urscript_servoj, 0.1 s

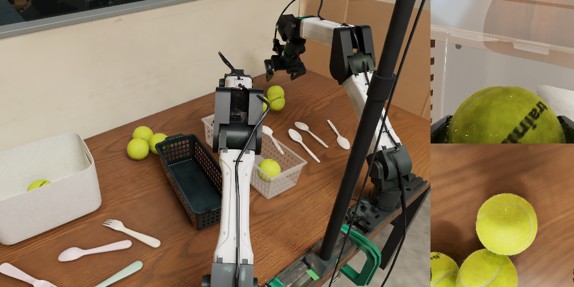R joints -19 141 134 -57 1 7, 545 -448 112, 38 -15 -91, -44 -90 -3, 92. L joints -43 149 132 -52 -2 46, 442 -128 36, 29 -19 -94, -96 -9 -28, 64. Camera -193 437 655, 63 -49 -60, -61 -79 1
servoj([-0.3295, 2.4695, 2.3379, -1.0028, 0.0107, 0.1174]) # right
rq_move(0) # right
servoj([-0.7449, 2.5959, 2.3037, -0.9091, -0.0424, 0.7954]) # left
rq_move(77) # left

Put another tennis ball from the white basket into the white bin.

servoj([-0.7276, 2.4202, 2.3122, -0.9691, -0.0047, 0.7663]) # left
rq_move(191) # left
